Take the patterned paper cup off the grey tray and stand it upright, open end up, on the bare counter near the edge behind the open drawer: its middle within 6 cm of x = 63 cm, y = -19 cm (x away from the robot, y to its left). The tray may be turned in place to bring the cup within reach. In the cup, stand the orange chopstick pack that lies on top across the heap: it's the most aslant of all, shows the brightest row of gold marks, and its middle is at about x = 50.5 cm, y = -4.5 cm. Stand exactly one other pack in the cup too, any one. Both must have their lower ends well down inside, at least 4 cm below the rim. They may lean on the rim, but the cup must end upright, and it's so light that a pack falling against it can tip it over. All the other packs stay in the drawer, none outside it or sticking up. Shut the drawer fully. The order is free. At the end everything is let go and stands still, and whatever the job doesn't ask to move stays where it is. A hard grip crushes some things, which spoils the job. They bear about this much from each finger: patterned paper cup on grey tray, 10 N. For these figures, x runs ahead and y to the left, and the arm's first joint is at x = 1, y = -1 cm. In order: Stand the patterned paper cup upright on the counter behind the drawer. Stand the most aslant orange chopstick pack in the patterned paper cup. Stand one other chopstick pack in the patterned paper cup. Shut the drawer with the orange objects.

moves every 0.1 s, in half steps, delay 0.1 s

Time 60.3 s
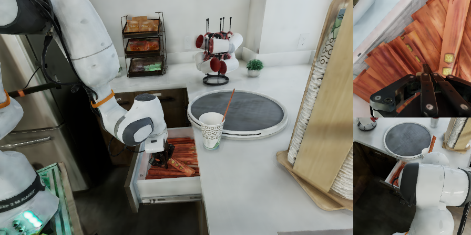C530 R479645394507599508571490570008e425490350

R551464534477498517535
R567476546473498523526
R565484544477498521516
R559496542483498518506
R541512531492498512500
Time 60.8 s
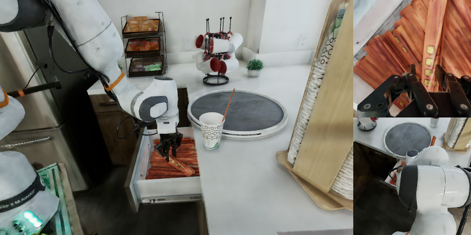C530 R487638399495600493570508571039e424490350

R527520521496500508500
R518522513
R514518510
R514514510
R514512510
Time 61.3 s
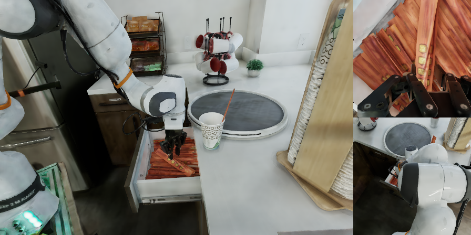C530 R488639400493599492570511571038e427493351

R512510508
R508510504
R506506500
R504502498
hold
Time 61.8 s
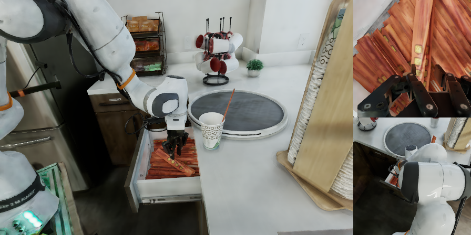C530 R490641401492599492570511571038e429494352

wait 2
R498498498
R498498498
R498498498
R498498498
R498498498
R498498498
R498498498
R498498498
R498498498
R498498498
R498498498
R498498498
R490498496506500494500
R482498493512500488500
R474502497523502477500
R468506499529504471500
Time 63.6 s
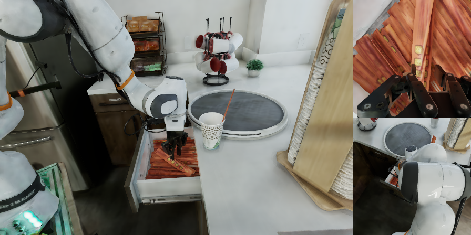C530 R488642402498600498570503571038e428493352

R468510497529504471500
R470512497527504473500
R484514502521504481500
R494516508514504486500
R502518514508502490500
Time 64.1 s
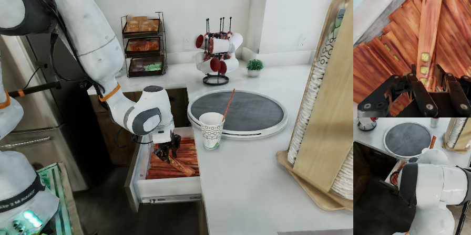C530 R485645400510599509570487570038e426492351

R505524520506502494500
R501530520506502496500
R499536518506500496500
R504532516506500496500
R504526516506500498500
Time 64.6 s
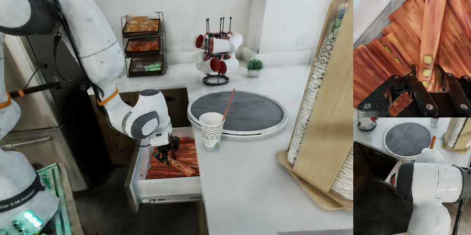C530 R484648400511599509570486570038e426492354

R506518516508502498500
R508514516508502498500
R508514516506502498500
R508514516506502498500
R508512514
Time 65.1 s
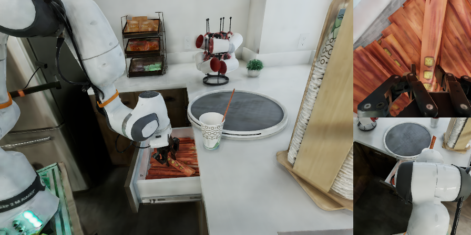C530 R484648401512599510570484569038e427493354

R506510510
R504508506
R502508504
R502508504
R500508502
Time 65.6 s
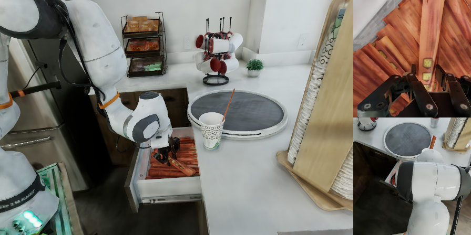C530 R485649402513599511571483569038e428494354

R500508502
R498506500
R496506498
R496504498
R496504498
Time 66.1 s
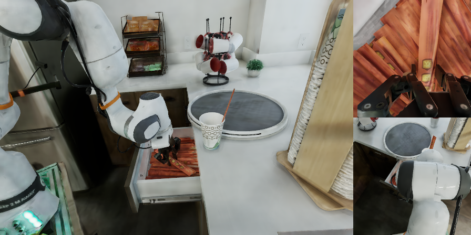C530 R485649403513598512571483569038e429495355

R496504498
R496502496
R494502496
R494502496
R496496498
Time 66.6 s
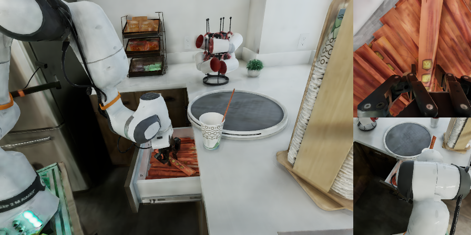C530 R485650403513598512571483569038e429495354

R498490498
R496492498
R496492496
R496492496
R496492496
R496492496
R494492496
R496492496
R494494496
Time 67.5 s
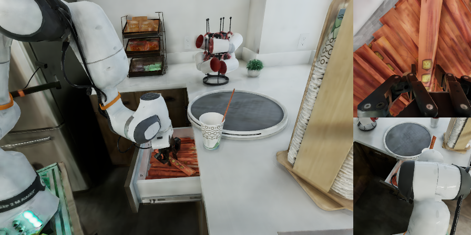C530 R485650403513598512571482568038e429495354

R494494496
R496494496
R496494496
R496494496
R496494496
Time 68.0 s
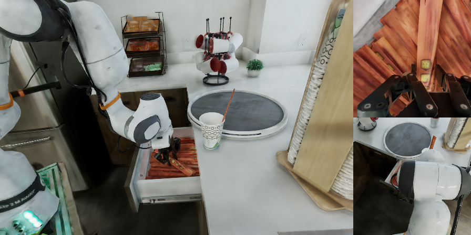C530 R485650403512599512571483568038e429495354

R498494496
R498494498
R500494498
R502496500
R504496500
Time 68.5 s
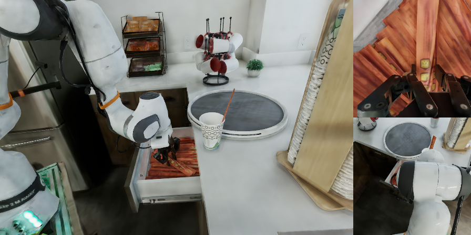C530 R484649402512599511571483569038e429494354

hold
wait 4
R502502500
R502504500
R500504502502500500462
R500504502500500500462
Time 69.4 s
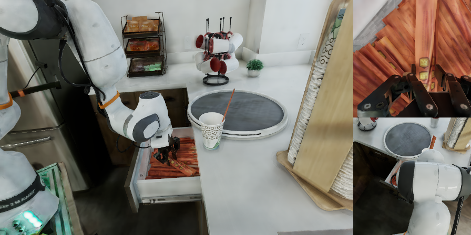C530 R485648402512599511571483569030e428494354

R500504502500500500466
R500504500500500500476
R498506500500500500480
R498506500500500500480
R498506500500500500480
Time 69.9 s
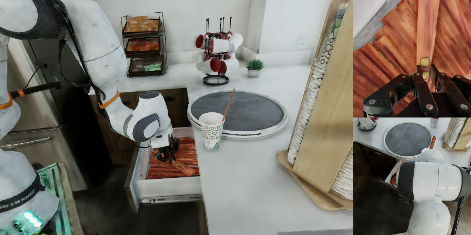C530 R485648402513599511570483569021e428494354

R498506500
R498506500
R498506500
R498506500
R498506500
R498506500
R496498498
R492492496
R492476496
R490460496
R496446498
R504434500
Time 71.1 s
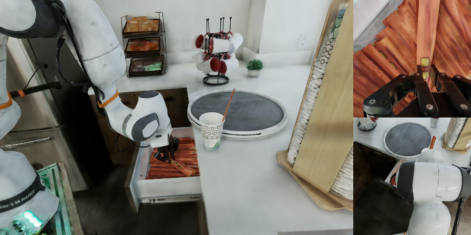C530 R484646403512599512571483569020e426492353

R506444498
R504458496
R500474496
R498484496
R498486498
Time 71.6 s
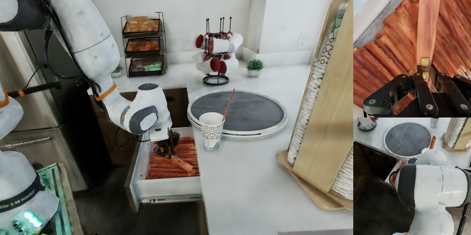C530 R485641403512599512571483569020e423489350

R500486498
R502486498
R502490498
R500494498
hold
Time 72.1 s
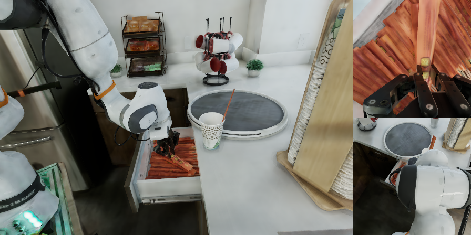C530 R485639402513599511570483569020e423489350

hold
hold
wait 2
R492492498494500508490
R482482495488502514490
R476452497479502517490
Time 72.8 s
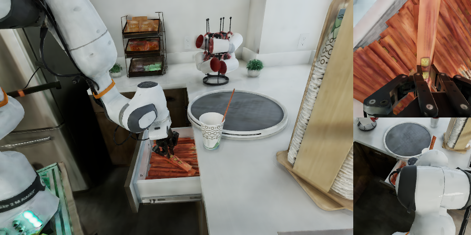C530 R482639401507599508572489569020e419486350

R478426499473504517490
R488380502472506505490
R500348502472508493490
R520322501467514479490
R532308499459518469490
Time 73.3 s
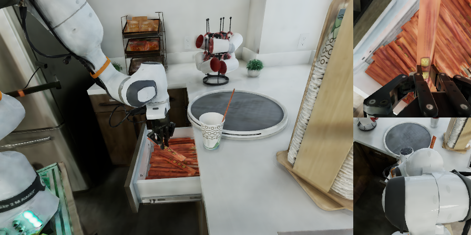C530 R479621401504600491573503568020e408481351

R554320504451522461490
R576338508443524454490
R590360511441526452490
R600378515443526452490
R605390519445526454490
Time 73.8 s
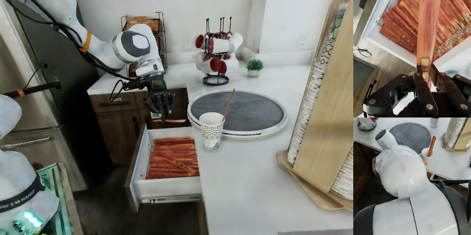C530 R488585399526583451583506555020e397478355

R611398523445526454490
R611402525445526454490
R611406529445526454490
R611406529445526452490
R611406527445526452490
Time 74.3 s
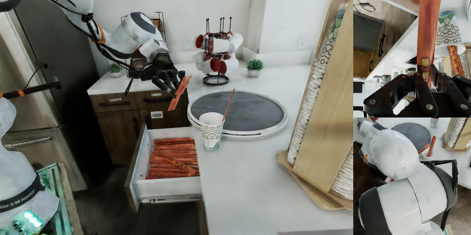C530 R502560398536548420591501541020e409485364

R608422497449524454490
R607438469451524457490
R594470441461518465490
R582494426471512471490
R564508440481506477490
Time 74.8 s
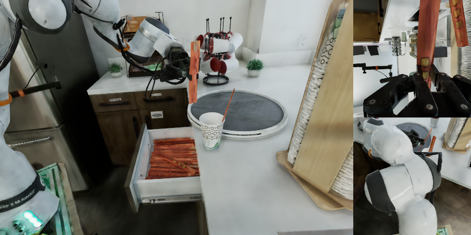C530 R515549387531518407595493530020e418493371

R551510455487502482490
R537510481492498486490
R528512497494496490490
R526512509496494490490
R524512511496494492490
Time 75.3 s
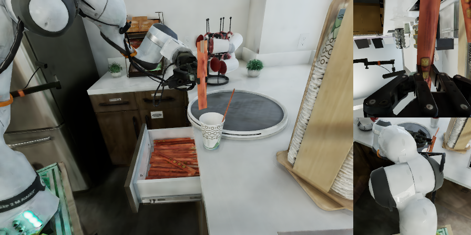C530 R517549382528515405596491527020e421494371

R524512511496494492490
R524512511496494492490
R522514509496494492490
R518514509498496494490
R514510506
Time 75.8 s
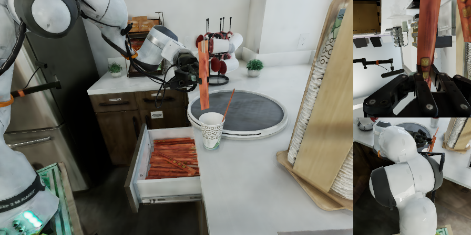C530 R519549383530512405595488529020e421495371

R510504506
R508500504
R506498504
R504498502
hold
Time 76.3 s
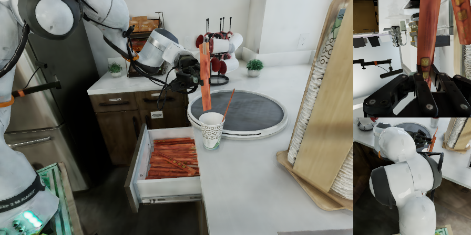C530 R520550383532511406594487530020e422496372

hold
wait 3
R498520498
R498540498
R498568498
R498590498
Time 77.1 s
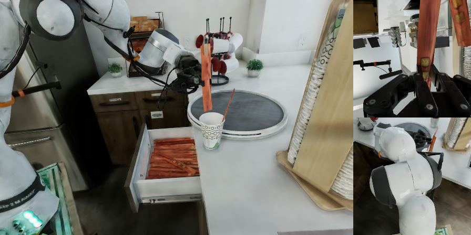C530 R521555384532512406594488531020e424498373

R496602498
R494606500
R492596500
R490584500
R490566498
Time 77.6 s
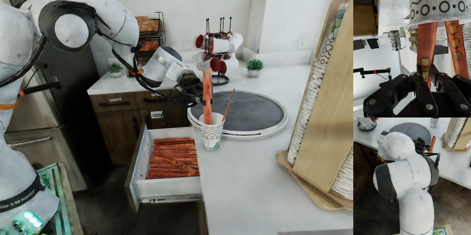C530 R522571384532511406594489531020e428503375

R492552498
R490542496
R490536496
R490526498
R490516498
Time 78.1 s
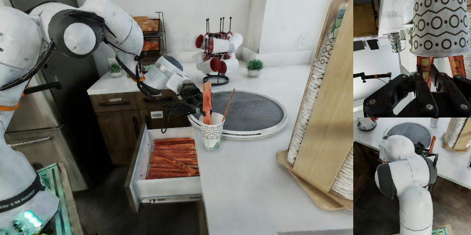C530 R522579383533511406594489531020e430507377

R490510498502502498521
R490506498502502498521
R490506498502502498521
R490506498502502500512
R490506498
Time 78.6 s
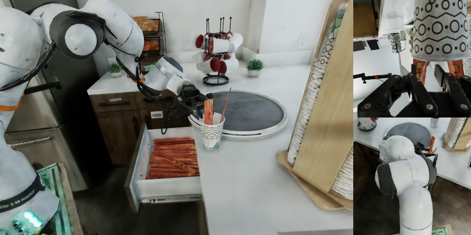C530 R521580383532511406594488531041e430507377

R494504498
R496502498
hold
hold
hold
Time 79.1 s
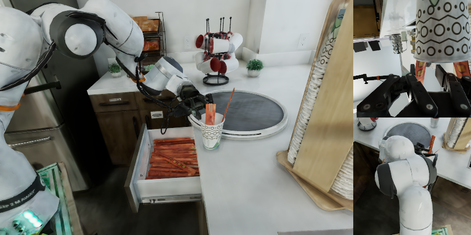C530 R520580383532512406595489530041e430507378

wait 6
R493496518
R489494536
R480492563
R474490583
R447494606500500506500
R424500620500496514500
R395520591499484532460
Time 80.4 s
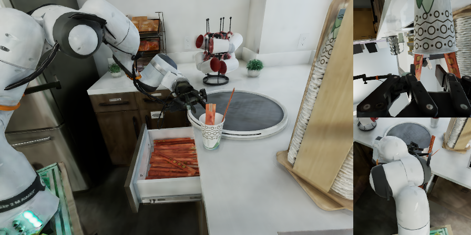C530 R514580398536514408593488535041e426506381

R376536554499472548460
R367542516496464558463
R366540492498456562473
R364536482500450562483
R363532478502448562493
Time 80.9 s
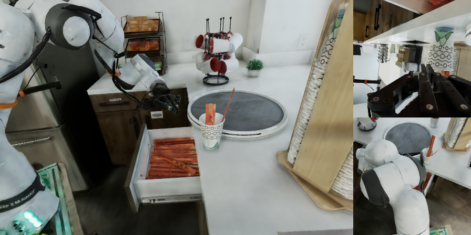C530 R490591409548530417583517554000e418499380

R361532478502448562500
R361532478500446562500
R363532480500446562500
R364532482500446562500
R366532484500446560500
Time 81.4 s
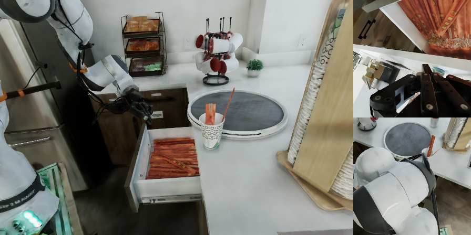C530 R462603409554554435550542576000e403484369

R370532488500446558500
R384546493500448554500
R398562495501450550500
R432580498499460538500
R458596503499470528500
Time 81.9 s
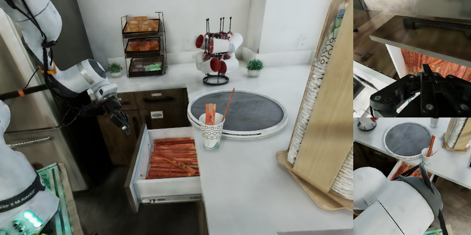C530 R438617409547575453508549587000e393478363

R486602504498482516500
R506610506498488510500
R514600506498494506500
R516586508500496504500
R513556518e557536536
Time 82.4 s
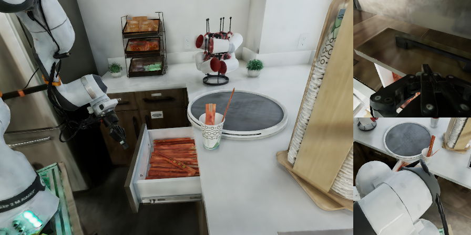C530 R437632405545577454501551586000e400482367

R513530524e531524525
R513510528500494498500
R513500528500492496500
R511498526500492496500
R511500522500494498500
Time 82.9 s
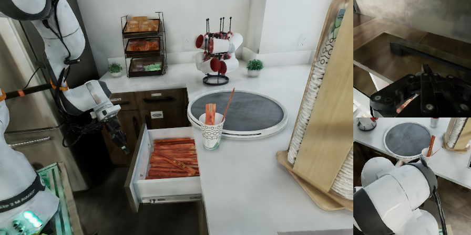C530 R437635407544577455500550587000e406485370

R511500518
R508502510
R506502504
hold
R502498496
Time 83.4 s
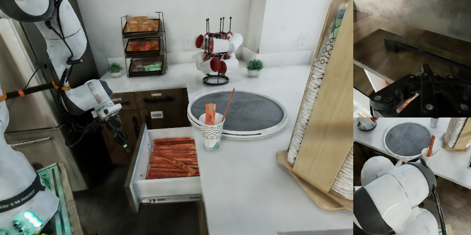C530 R438636409545578456499550587000e406486370

R502496496
R502496498
hold
hold
hold
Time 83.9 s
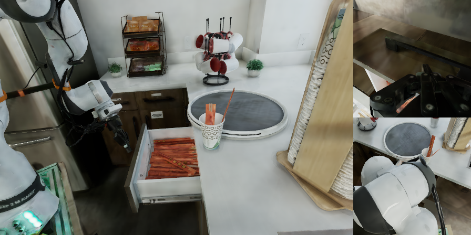C530 R438636409545577455500550586000e407486371

R508498500
R520500503
R528502503
R536506501500498500500
R538508499
R538508497
R540508499500500500500
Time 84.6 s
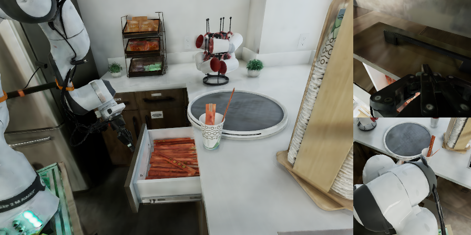C530 R444635409547576456500550586000e408487371

R544508499
R562508500500498498500
R578506500
R600506501500496496500
R612506501500496496500
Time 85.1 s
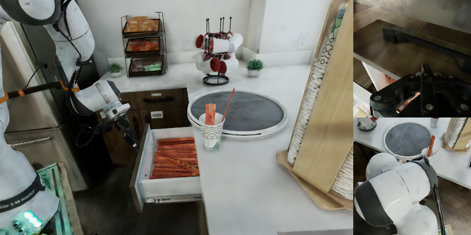C530 R451636409549575456500551586000e411488371

R628506502500496494500
R636508502502496494500
R642508502502494494500
R644508502502494494500
R642508502502494494500
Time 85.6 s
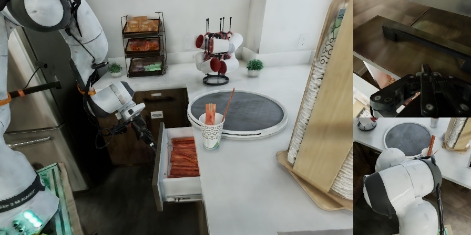C530 R473636409555572457500551586000e417492370

R640508502502494494500
R630508502502494494500
R622508504504494496500
R608508503504494498500
R596508503504494498500
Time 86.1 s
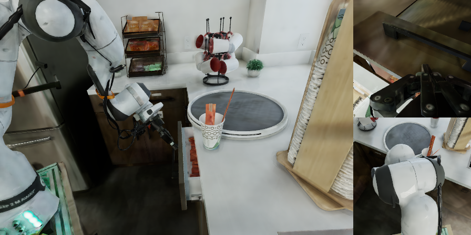C530 R495636409560568458501552585000e424497370

R582508502504496500500
R570510504504496500500
R556510504504496502500
R546510503506496502500
R540510503506496504500
